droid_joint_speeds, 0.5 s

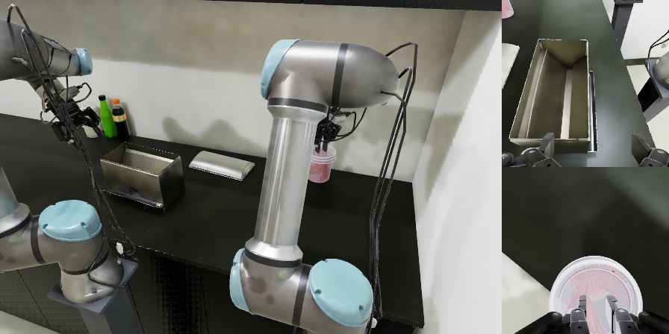R joints 90 -60 82 -113 -90 -40, 677 -180 126, 0 0 -100, -64 77 0, 25. L joints 122 -86 105 -86 -117 -46, 328 524 216, -6 -57 -82, -99 11 0, 87. Camera -422 -276 744, 79 27 -54, 31 -95 -1

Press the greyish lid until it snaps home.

[0.00, -0.25, -0.12, 0.37, 0.00, 0.00, 0.25, 0.00, 0.00, 0.00, 0.00, 0.00, 0.00, 0.00]
